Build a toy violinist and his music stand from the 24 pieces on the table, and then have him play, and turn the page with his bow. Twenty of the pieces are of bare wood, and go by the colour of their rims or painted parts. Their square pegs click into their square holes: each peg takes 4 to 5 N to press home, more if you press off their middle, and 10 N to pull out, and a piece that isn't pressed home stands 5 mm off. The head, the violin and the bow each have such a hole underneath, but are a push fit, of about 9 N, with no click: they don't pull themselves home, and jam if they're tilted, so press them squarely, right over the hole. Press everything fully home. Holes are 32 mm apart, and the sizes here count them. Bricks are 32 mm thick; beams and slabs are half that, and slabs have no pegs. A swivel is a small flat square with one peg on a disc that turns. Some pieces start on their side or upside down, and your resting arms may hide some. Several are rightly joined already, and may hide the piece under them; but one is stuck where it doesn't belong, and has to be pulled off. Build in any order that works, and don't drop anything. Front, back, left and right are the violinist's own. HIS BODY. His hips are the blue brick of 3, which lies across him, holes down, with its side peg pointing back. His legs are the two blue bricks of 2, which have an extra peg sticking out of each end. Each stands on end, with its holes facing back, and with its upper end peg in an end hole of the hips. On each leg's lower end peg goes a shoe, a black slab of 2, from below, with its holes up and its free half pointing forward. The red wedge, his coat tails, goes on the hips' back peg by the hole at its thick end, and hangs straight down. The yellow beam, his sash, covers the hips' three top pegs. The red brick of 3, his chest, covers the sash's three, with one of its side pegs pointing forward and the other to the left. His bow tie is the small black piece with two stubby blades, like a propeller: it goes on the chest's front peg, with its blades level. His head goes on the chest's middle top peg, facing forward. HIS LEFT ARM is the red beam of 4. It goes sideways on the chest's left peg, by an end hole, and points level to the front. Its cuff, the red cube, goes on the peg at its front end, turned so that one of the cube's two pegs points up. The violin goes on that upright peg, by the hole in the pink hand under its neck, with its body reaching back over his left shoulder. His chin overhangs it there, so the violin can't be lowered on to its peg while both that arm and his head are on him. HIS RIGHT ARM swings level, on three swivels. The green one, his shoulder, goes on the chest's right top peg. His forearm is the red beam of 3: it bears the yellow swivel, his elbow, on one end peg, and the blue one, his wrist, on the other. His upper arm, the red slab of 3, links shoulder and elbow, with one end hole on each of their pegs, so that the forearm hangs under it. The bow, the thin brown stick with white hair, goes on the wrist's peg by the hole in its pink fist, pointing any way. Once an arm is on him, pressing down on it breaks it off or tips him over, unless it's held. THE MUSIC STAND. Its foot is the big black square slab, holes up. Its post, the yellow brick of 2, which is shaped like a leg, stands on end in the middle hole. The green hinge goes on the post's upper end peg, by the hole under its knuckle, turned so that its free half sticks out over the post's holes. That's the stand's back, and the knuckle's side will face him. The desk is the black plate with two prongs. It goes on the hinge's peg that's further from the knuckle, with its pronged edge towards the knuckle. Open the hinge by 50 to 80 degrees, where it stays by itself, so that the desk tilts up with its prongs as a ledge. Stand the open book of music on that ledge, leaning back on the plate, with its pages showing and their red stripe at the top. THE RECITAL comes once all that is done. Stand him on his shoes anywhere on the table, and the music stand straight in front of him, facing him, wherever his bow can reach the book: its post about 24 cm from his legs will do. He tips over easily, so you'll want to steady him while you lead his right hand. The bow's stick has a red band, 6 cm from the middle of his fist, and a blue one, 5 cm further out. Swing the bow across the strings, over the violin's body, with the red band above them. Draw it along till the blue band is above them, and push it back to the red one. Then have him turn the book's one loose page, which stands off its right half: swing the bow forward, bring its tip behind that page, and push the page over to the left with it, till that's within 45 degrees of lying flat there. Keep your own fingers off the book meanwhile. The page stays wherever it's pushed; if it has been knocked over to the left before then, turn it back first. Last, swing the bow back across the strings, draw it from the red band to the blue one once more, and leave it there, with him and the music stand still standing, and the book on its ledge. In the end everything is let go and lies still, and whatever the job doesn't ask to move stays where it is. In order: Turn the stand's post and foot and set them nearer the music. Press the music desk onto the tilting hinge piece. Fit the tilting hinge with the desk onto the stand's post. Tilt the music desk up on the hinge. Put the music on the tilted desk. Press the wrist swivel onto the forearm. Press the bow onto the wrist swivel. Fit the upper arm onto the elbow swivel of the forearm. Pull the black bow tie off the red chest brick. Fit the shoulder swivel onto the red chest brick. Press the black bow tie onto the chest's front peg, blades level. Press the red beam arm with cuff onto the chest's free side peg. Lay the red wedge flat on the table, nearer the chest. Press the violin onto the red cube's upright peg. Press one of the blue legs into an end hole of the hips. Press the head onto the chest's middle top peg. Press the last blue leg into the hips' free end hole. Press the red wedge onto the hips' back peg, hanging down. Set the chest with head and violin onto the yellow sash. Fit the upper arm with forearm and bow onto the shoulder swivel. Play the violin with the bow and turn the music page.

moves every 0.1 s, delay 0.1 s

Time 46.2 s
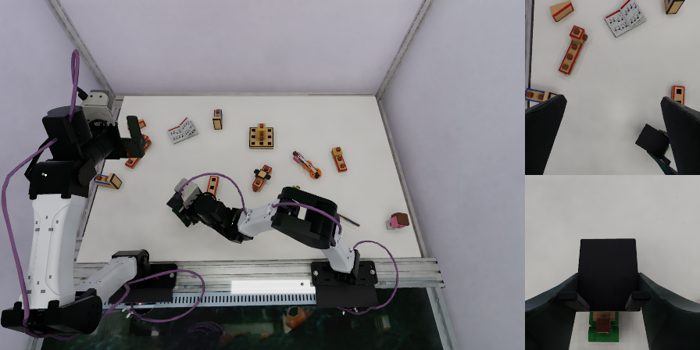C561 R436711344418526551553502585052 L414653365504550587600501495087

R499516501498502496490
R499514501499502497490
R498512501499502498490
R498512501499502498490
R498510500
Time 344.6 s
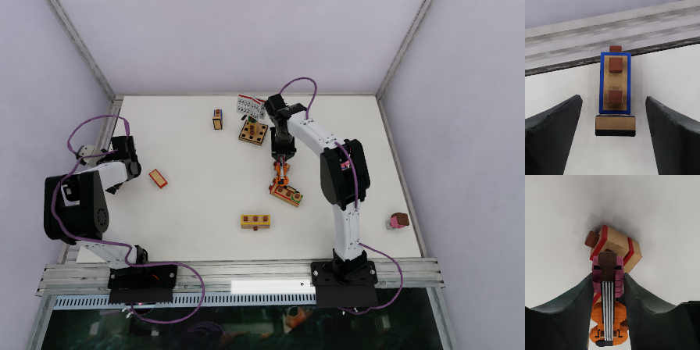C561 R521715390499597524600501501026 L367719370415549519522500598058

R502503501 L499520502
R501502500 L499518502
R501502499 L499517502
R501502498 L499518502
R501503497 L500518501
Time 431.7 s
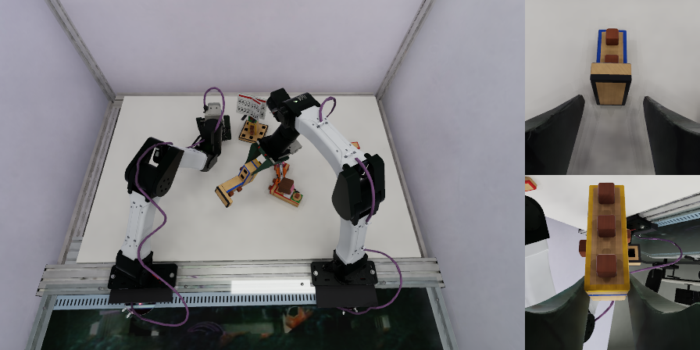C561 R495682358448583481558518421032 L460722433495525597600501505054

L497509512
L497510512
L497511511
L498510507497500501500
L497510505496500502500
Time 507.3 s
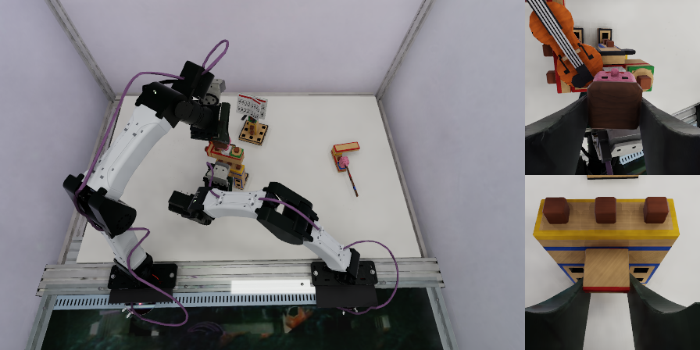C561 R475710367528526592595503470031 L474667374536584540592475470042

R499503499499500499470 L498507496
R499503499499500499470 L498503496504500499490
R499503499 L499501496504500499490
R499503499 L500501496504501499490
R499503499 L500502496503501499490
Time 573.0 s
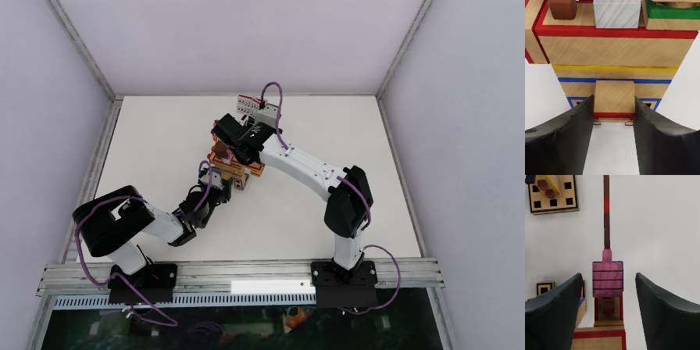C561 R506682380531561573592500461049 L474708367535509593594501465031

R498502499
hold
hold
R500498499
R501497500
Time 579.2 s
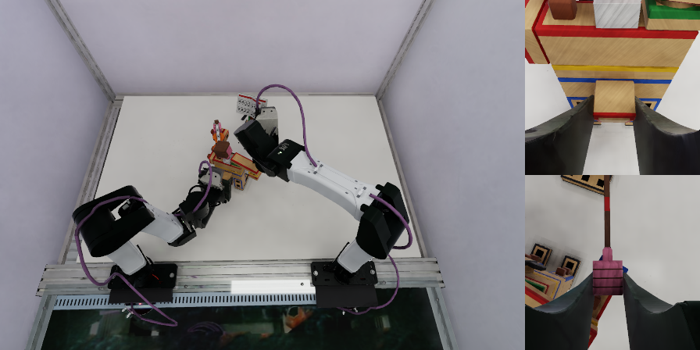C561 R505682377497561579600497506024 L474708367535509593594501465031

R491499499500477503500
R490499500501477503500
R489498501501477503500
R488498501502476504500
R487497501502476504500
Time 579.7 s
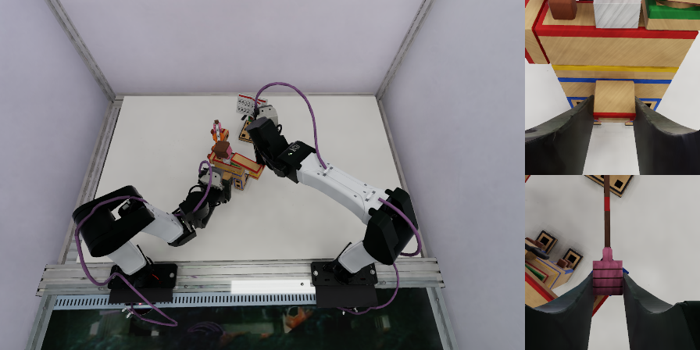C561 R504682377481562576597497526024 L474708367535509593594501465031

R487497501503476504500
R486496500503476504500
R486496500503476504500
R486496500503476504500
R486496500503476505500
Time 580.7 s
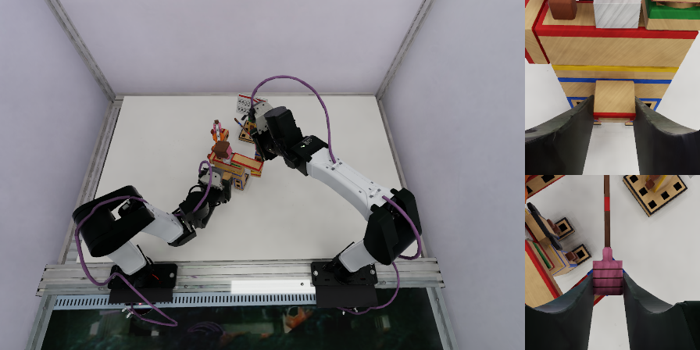C561 R501682380452561563579498562024 L474708367535509593594501465031

R481494504503475504500
R481494503502475504500
R482495502502475505500
R483495501501476505500
R483495500501476505500
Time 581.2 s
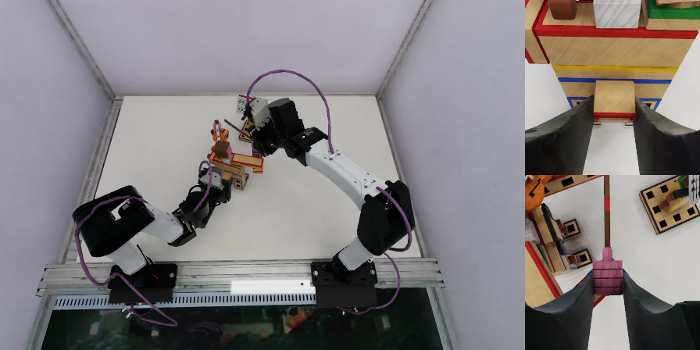C561 R498682383440561552565498576024 L474708367535509593594501465031

R483495500500476504500
R484495499500475504500
R484495498500476504500
R485496498500476505500
R485496498500477505500
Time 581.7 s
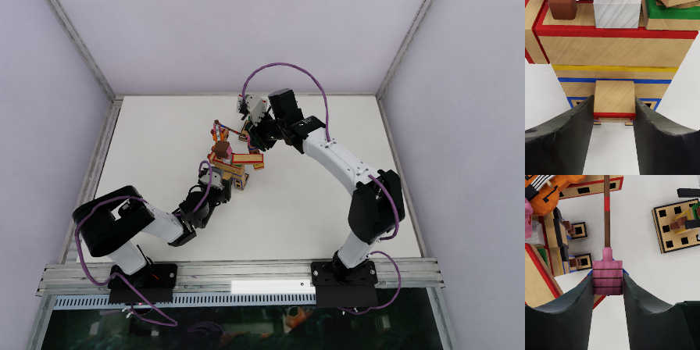C561 R494682386431561539548498588024 L474708367535509593594501465031

R485496498500477505500
R485495498500477505500
R485495497500478505500
R485496497499479505500
R484496496499479504500
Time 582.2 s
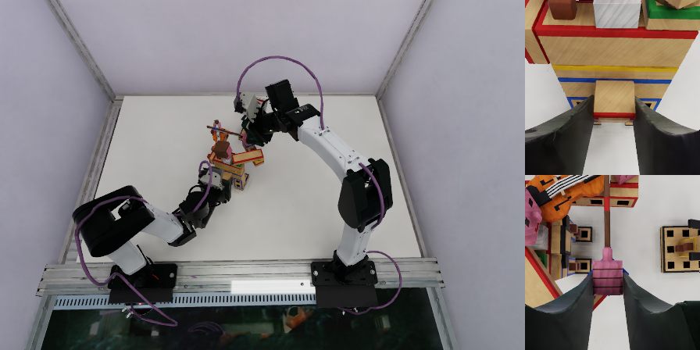C561 R490682388425562525530498595024 L474708367535509593594501465031

R483497496498480503500
R483497495498480503500
R483498494498481503500
R484498493498483504500
R486498493498485504500
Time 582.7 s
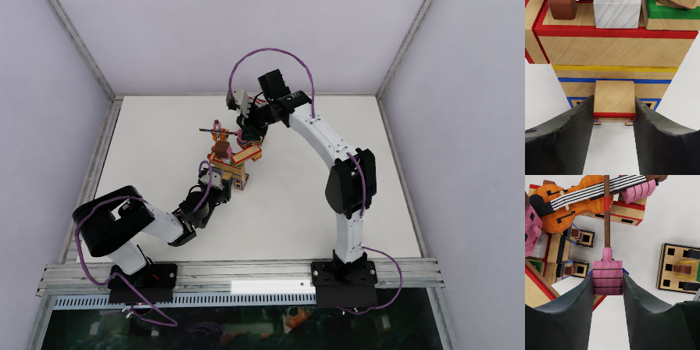C561 R486682391424564513515498599024 L474708367535509593594501465031

R489498492498488504500
R488498492498488504500
R487498492498488505500
R487498491498489505500
R487498491498490506500
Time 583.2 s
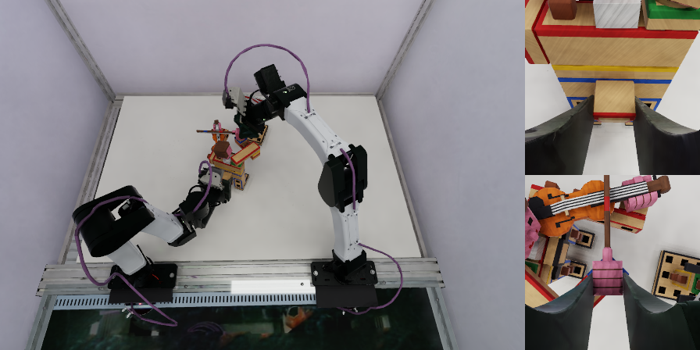C561 R484682392424565507507498600024 L474708367535509593594501465031

R488498491497490505500
R489498491497491506500
R489498491497492506500
R491498490497493506500
R492498490497493506500
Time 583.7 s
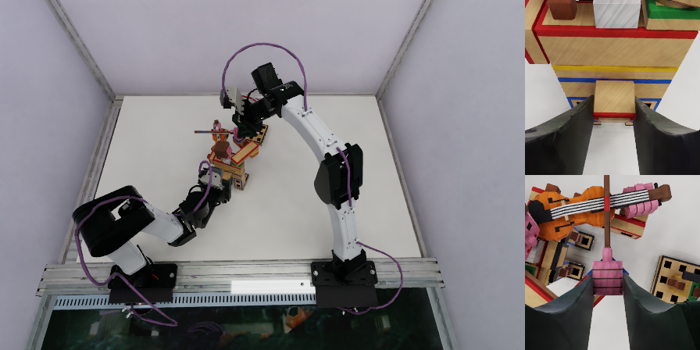C561 R483682392424565505504497600024 L474708367535509593594501465031

R492498490497493506500
R492498490497493506500
R492498490497494506500
R493498492497495505500
R494498493497497504500
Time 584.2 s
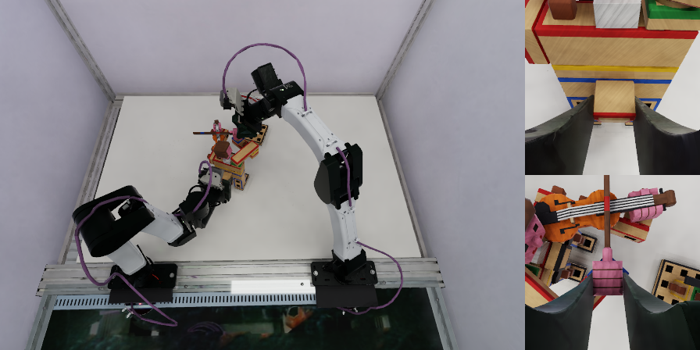C561 R482682391423564502501497600024 L474708367535509593594501465031

R496499494497498503500
R498499496498499502500
R498499497
R499499498
hold
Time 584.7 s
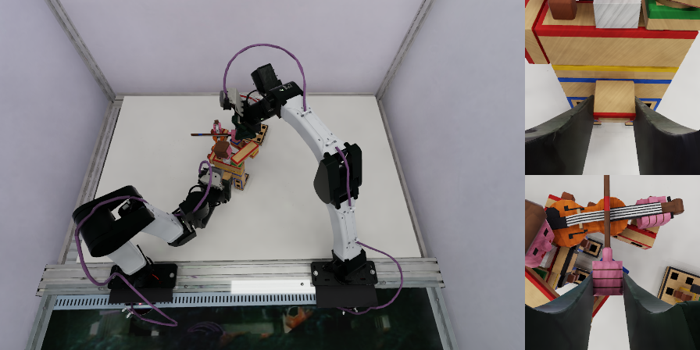C561 R481682390421562499498500600024 L474708367535509593594501465031

hold
hold
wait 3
R504499501
R508499502
R512499502
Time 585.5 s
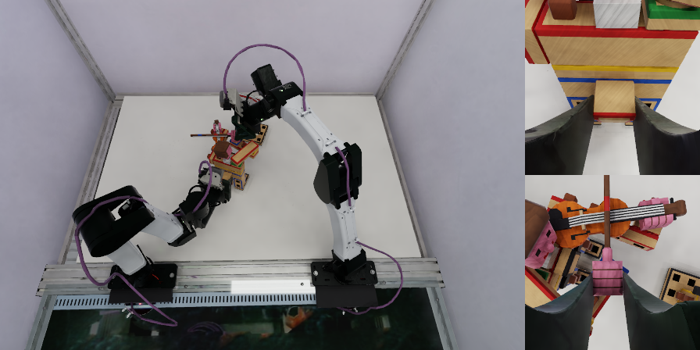C561 R481682389421561498498501600024 L474708367535509593594501465031

R517499502
R520498502
R525496503
R528496503503501498500
R528496502503501498500
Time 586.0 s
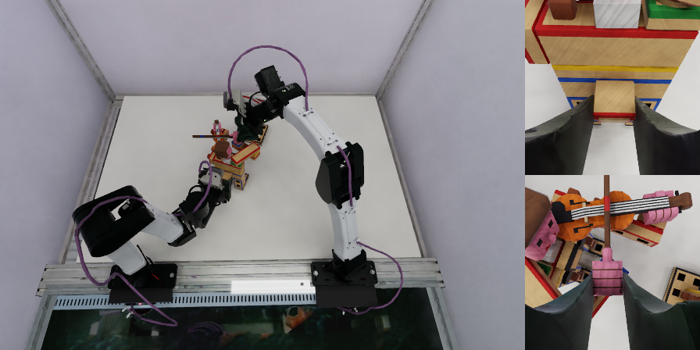C561 R483683389420559496497503600024 L474708367535509593594501465031

R523496501503500498500
R521496501503500497500
R520495501503500497500
R521496501503501497500
R519495501503501497500
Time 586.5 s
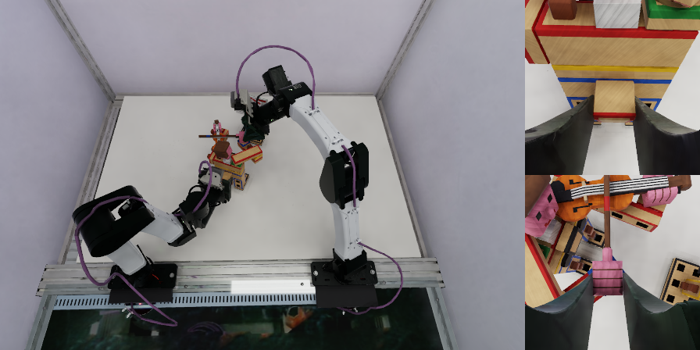C561 R487683389420559495496503600024 L474708367535509593594501465031

R519495501503501498500
R519495501503501498500
R519495501503501498500
R519495501503501497500
R516495501503501497500
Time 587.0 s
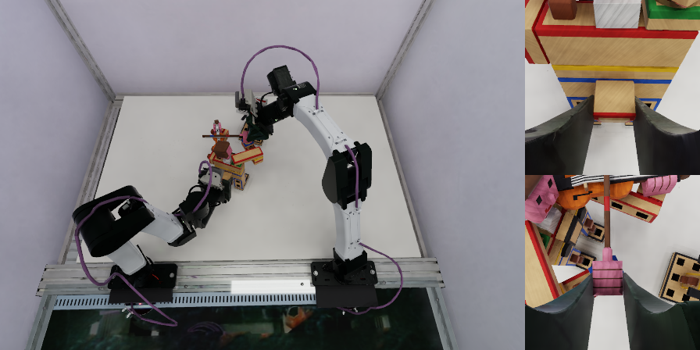C561 R490683389419559496497503600024 L474708367535509593594501465031

R514495500503501497500
R513495501503501497500
R513495501503501497500
R513495501503501497500
R512495501503501497500
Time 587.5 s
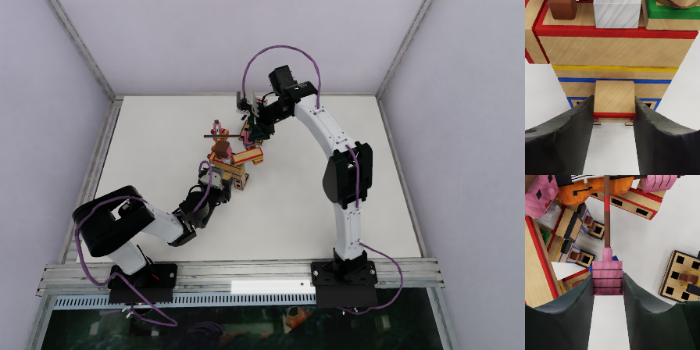C561 R491683389420559495496502600024 L474708367535509593594501465031

R511495501503501498500
R508496502502501498500
R505498502
R502499502
R500499502
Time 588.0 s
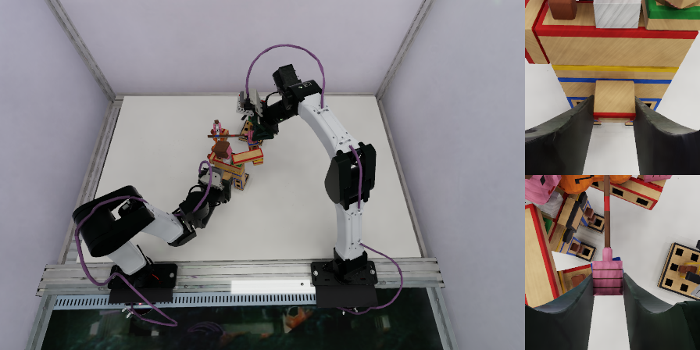C561 R494682389421561496496502600024 L474708367535509593594501465031

R499498502
R499498502
R499498502
R499498502
R499498502
R499498502
R499498502
R499498502
R498498501
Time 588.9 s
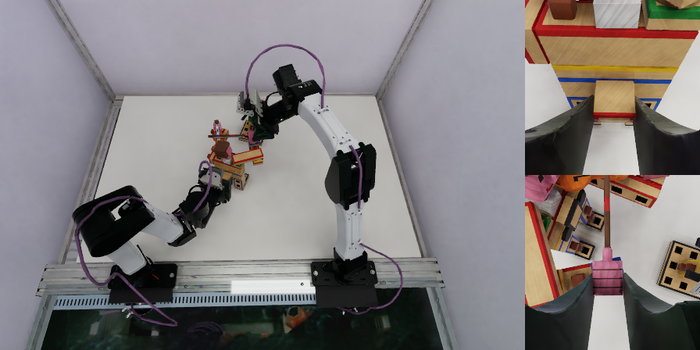C561 R495682389421561497497501600024 L474708367535509593594501465031

R498499501
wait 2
R495499499
R492499498
R487499498
R483499500
R478499499
R476499499
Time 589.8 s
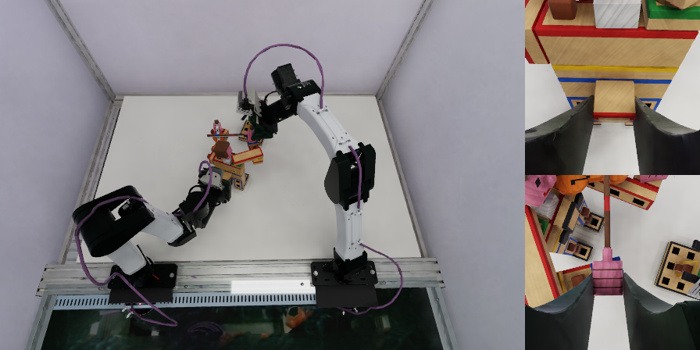C561 R493681390422562498497499600024 L474708367535509593594501465031

R481502499
R482504501
R483506502497500502500
R481506502498500502500
R483506501
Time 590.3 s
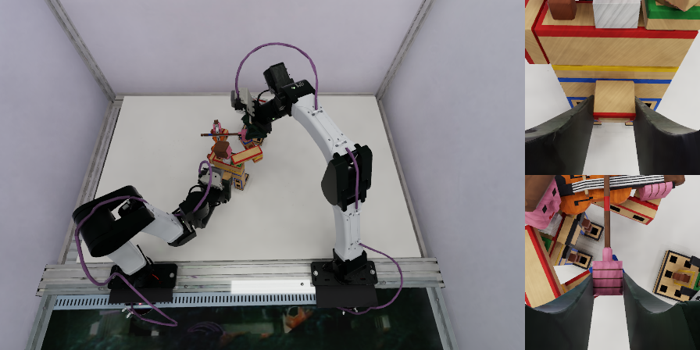C561 R489680389422562499498498600024 L474708367535509593594501465031

R483506501
R483506501497500502500
R484506502497500502500
R484506501498500502500
R485506501
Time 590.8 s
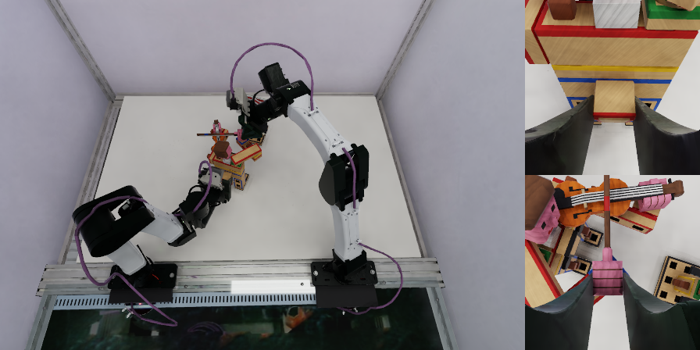C561 R486680389422562500498498600024 L474708367535509593594501465031

R487506501
R488506500498499502500
R490506501498499502500
R490506501498499502500
R490506501498499502500
R490506501498499502500
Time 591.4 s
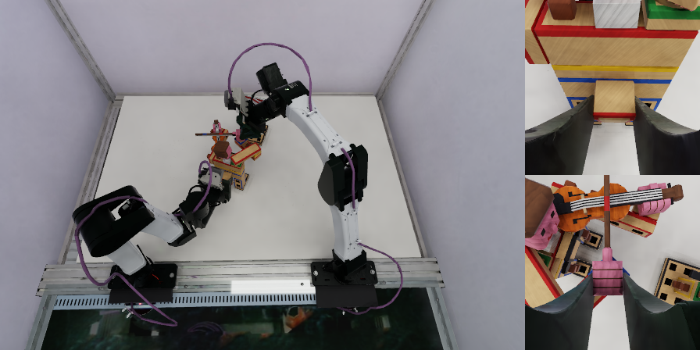C561 R485680389422563500499498600024 L474708367535509593594501465031

R491505500498499502500
R494504500
R497501499
hold
hold
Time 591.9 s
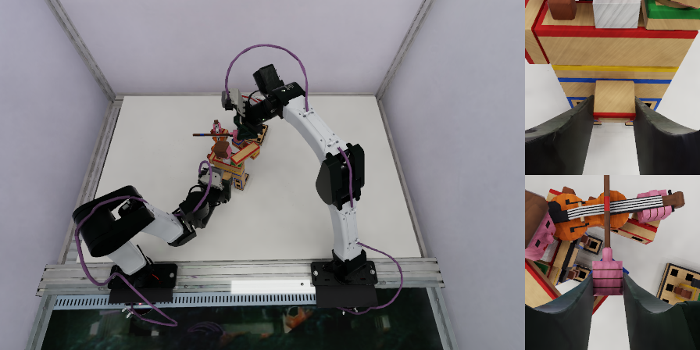C561 R482681390421562500499499600024 L474708367535509593594501465031

hold
hold
hold
hold
hold
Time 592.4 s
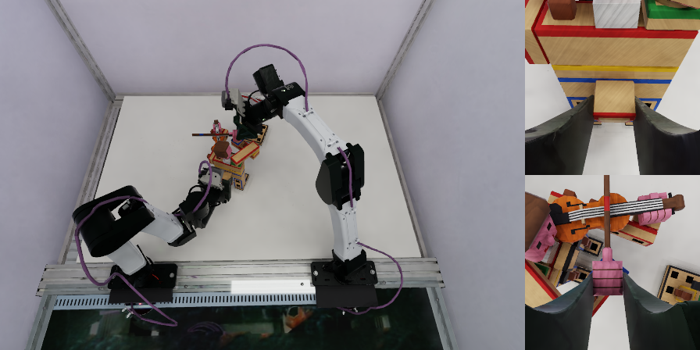C561 R482681389421561499498499600024 L474708367535509593594501465031

R504501499499501500500
R508501499499503499500
R513501496499505500500
R517501493499507500500
R522498491500509501500
R525495491501511500500
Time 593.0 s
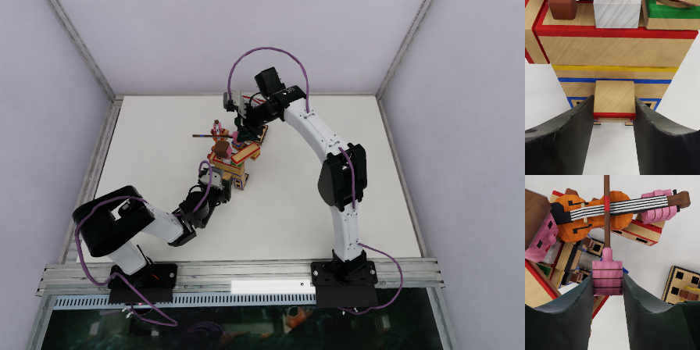C561 R483682388419559499500501600024 L474708367535509593594501465031

R523496493501513500500
R521496495501514500500
R519496497502515499500
R519495499502516499500
R518495500503518498500
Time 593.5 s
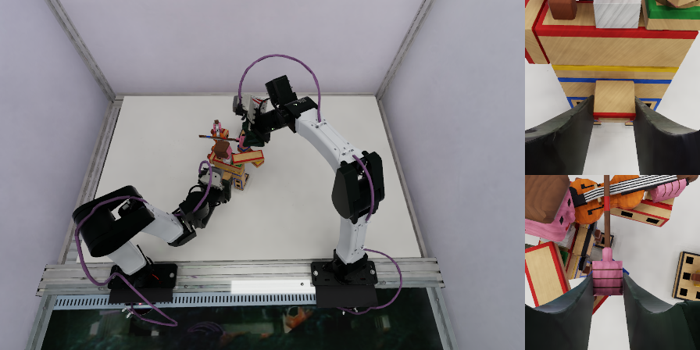C561 R488682384418557506510503599024 L474708367535509593594501465031

R516496500503519498500
R516496500503520498500
R515496500503521498500
R516496502503522497500
R514496502503522497500
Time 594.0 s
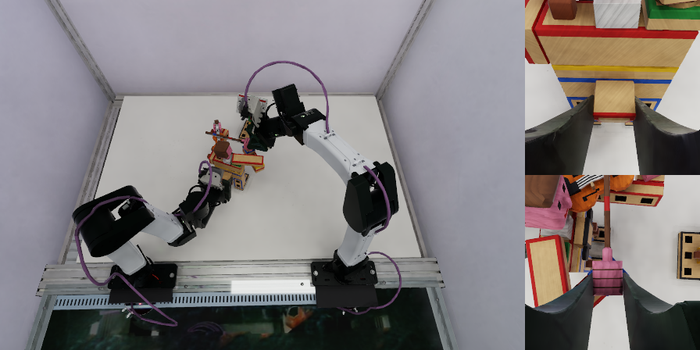C561 R492682382420557520526503596024 L474708367535509593594501465031

R514496502503523497500
R514497502503524498500
R515497502503525498500
R515497503503525498500
R515497503503525498500
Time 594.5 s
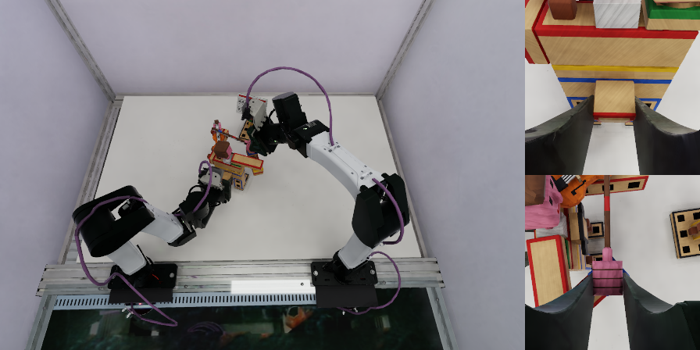C561 R494682380426558535545503589024 L474708367535509593594501465031

R515497504503525499500
R515497504503526499500
R516498504503526499500
R517498504503526498500
R518498503503526498500
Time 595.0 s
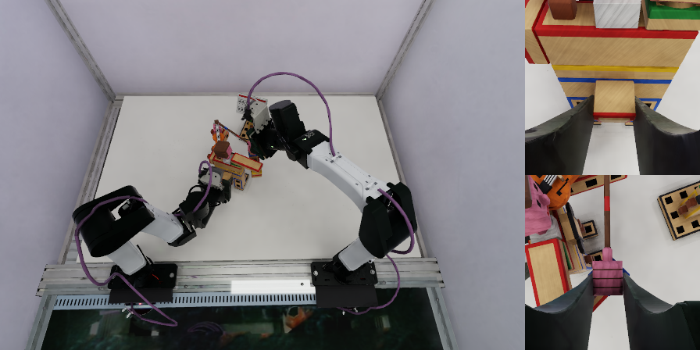C561 R496682379436559549563503578024 L474708367535509593594501465031

R518498503503526498500
R519498503503526498500
R520499503503526498500
R520499503503526498500
R522499502502526497500
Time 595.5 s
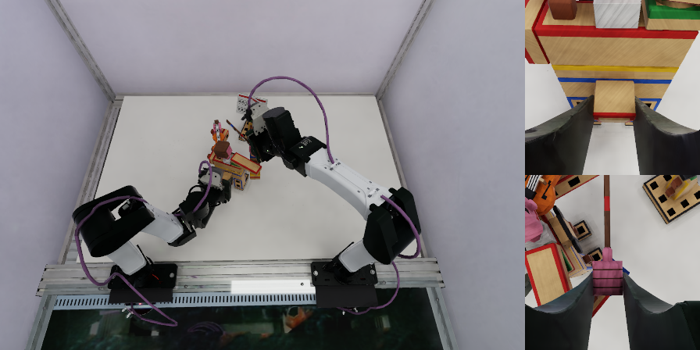C561 R497682378447560560577504564024 L474708367535509593594501465031

R523500502502527497500
R524500501502527496500
R525500500501527496500
R525501500501527495500
R526501501500527495500
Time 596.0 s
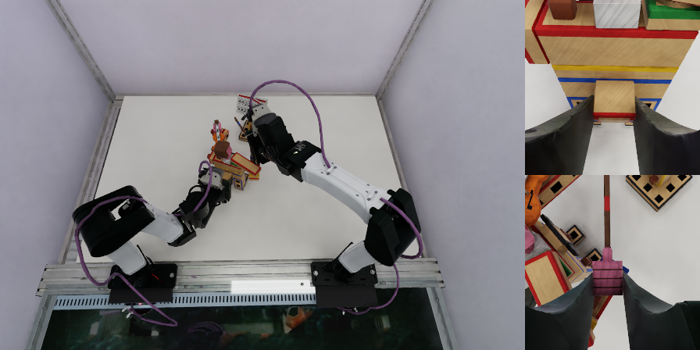C561 R498682377460560569588505547024 L474708367535509593594501465031

R526500502501527495500
R525500503501528494500
R524501504501528494500
R522501505502528494500
R523501506502528494500
